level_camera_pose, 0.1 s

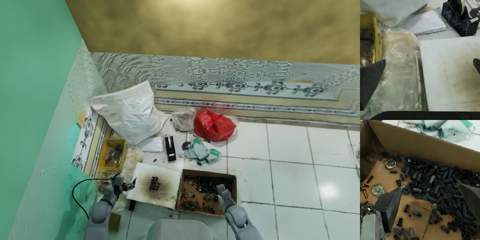R 202 1387 311, -19 78 60, 95 -1 31, 71. L -313 1341 382, 25 58 77, 95 -2 -30, 101. Camera 1568, 0 87 49, 100 0 0
R551847328481578560595499531071 L422835346525558577595498470101

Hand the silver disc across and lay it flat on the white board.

R544848327481580556594498535065
